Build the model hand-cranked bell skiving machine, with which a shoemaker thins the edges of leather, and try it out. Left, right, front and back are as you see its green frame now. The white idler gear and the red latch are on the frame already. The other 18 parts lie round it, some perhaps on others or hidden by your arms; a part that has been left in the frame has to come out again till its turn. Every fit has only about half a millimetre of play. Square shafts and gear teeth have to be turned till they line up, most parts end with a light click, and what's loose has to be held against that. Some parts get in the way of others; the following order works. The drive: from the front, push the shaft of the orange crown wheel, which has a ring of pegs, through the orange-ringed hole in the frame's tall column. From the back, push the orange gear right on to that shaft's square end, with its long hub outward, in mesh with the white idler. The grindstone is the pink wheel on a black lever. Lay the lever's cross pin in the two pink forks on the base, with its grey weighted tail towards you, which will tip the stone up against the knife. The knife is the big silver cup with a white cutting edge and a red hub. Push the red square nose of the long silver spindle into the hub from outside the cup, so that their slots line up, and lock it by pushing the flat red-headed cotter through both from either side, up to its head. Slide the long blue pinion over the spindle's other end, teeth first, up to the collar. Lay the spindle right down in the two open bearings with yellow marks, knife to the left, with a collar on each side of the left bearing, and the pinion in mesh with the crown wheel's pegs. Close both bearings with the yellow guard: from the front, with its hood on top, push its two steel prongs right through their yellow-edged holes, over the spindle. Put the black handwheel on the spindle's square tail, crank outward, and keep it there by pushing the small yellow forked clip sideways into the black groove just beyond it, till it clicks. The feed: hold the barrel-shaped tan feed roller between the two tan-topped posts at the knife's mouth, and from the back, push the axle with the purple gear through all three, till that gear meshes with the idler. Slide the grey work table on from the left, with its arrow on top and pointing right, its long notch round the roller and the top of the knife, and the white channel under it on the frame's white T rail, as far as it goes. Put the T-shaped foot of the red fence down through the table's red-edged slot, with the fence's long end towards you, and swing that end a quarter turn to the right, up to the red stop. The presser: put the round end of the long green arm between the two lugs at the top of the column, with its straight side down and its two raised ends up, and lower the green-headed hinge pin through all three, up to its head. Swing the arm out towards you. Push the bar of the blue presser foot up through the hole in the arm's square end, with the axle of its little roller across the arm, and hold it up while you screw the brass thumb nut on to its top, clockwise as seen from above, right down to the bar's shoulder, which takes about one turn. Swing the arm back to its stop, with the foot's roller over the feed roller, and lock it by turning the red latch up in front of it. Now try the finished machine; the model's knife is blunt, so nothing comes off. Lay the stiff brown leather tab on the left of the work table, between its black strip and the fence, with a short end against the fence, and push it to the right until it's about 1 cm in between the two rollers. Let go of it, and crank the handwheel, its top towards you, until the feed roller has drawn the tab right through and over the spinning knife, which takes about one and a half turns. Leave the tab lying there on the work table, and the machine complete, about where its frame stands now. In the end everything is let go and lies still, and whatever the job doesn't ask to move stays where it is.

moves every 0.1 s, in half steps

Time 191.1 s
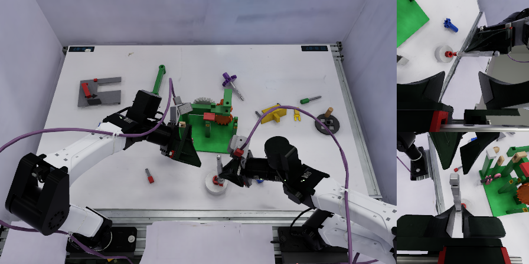C561 R510705331410536525530508595013 L495698338587548489537422450083

R483456514524494518490
R483456514522494517490
R485454515522494514490
R485452515522494514490
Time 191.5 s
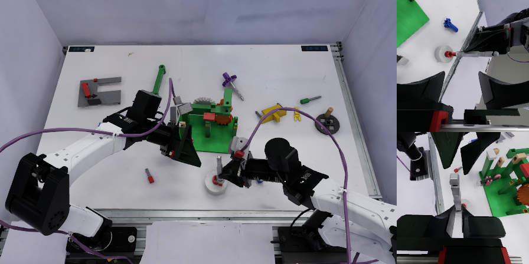C561 R509705331410535525529507595013 L495698338587548489537422450083

R485452515522496514490
R485452515522496514490
R486454513520496513490
R490462510515496511490
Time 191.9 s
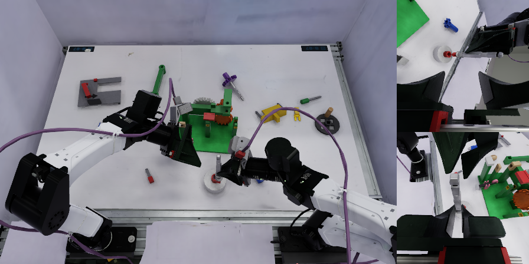C561 R508703332408531525527503596013 L495698338587548489537422450083

R493470508511498509490
R495478504506500506490
R498484503
R498490503
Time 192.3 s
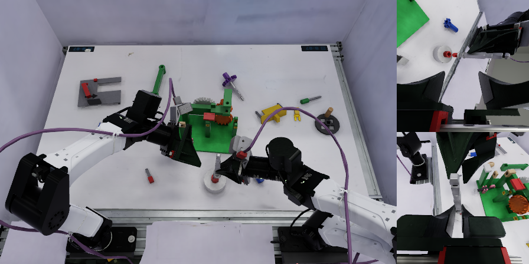C561 R507700332407527525526499597013 L495698338587548489537422450083

R500496504
hold
hold
hold
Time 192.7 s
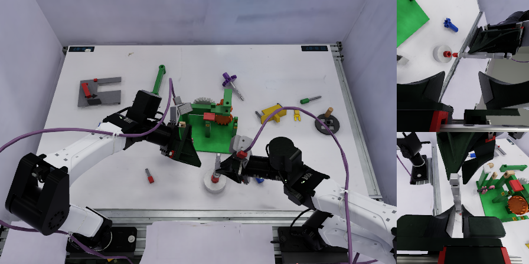C561 R507699333407526525526499597013 L495698338587548489537422450083

hold
R502504501
R502506501
R503506499
R499494490495502497490
R494484483493502496490
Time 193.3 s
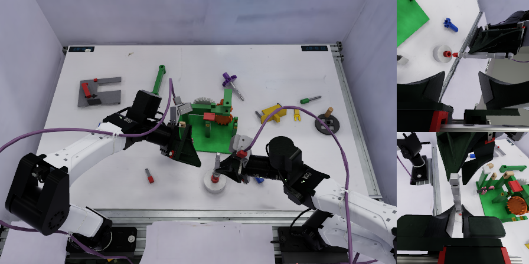C561 R507698333407527525526499597013 L495698338587548489537422450083

R492476473483508493490
R494474467475514491490
R502498471465524485490
R512524484456532480490
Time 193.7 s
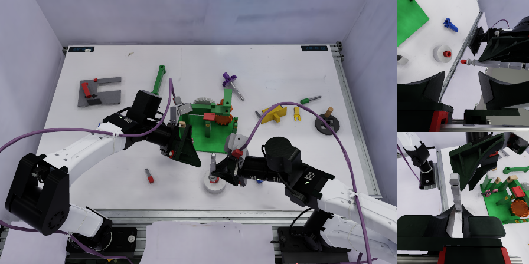C561 R504692327408529525528505596013 L495698338587548489537422450083

R518550492450538474490
R523558497449542472490
R522558498452542471490
R522556498456544473490
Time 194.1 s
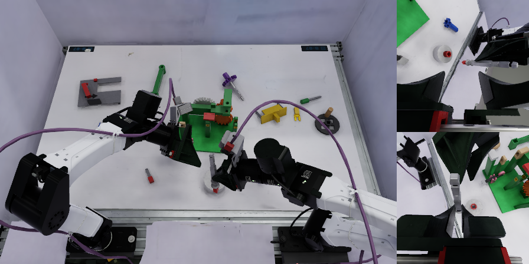C561 R505697326416545531543521588013 L495698338587548489537422450083

R525554500458546472490
R528552500460546473490
R531550499465548473490
R532548500467550472490
